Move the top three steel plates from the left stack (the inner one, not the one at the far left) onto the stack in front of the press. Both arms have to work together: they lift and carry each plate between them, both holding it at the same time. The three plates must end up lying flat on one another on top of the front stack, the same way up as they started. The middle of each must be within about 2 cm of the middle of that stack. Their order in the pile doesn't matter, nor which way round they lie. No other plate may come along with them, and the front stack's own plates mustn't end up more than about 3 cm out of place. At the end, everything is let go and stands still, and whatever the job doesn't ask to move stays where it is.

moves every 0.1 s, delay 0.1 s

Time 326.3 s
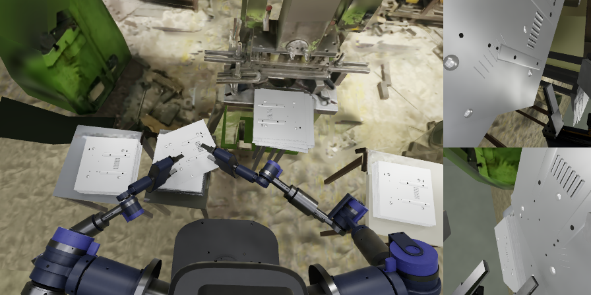C568 R484788362426537556529593478080e620768276 L454793348551561560541421546080e348758245

R500514498500501500460 L501510499500494500460
R501514499500502500476 L500509499500494500476
R500514499499502500492 L500509499500495500492
R500514498499502500500 L500510499500495500500
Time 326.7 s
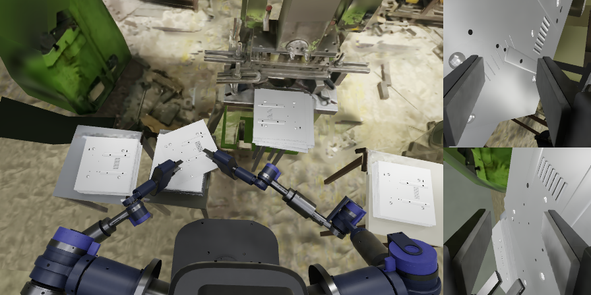C568 R485795361428537558529593477032e619770273 L455797348546561564536421549032e355762238

R501513499500502500500 L501510499500494500500
R500513499 L501509499500494499500
R500514499500502500500 L501510499500495499500
R501514499 L500510499500496500500
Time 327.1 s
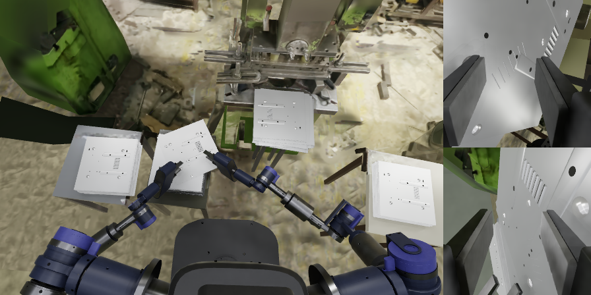C568 R485800361429537560528593476031e617771270 L455802347540561568531421552032e362765232

R500508498 L500506499
R500505499 L500504500
R500505500 L500505500
R500506499 L500505499
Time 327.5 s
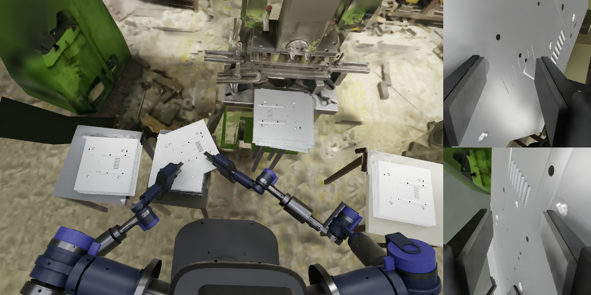C568 R485803361430537561528593476031e616771268 L455804347539561569531421553032e364766229

R499504499 L499504499
R498502495 L497503496
R498502491 L496502493
R497502489 L496501492501500500500
